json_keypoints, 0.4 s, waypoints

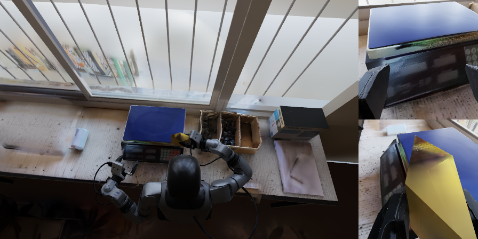R 269 14 202, 31 89 -32, 94 -33 -1, 38. L 166 282 169, 90 -35 -27, -35 -94 3, 80. Camera -94 26 1112, 47 1 -89, 2 -100 0
{"right": {"points": [231.7, -93.4, 240.3, 241.7, 23.6, 202.1, 296.4, 4.3, 201.6]}, "left": {"points": [58.1, 323.6, 201.6, 148.5, 235.4, 171.1, 183.4, 328.8, 167.7]}}

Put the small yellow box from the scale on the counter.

{"right": {"points": [209.1, -171.0, 230.0, 214.2, -54.9, 193.6, 254.8, -64.4, 193.0]}, "left": {"points": [58.1, 323.4, 201.9, 148.5, 235.1, 171.2, 183.5, 328.5, 168.0]}}
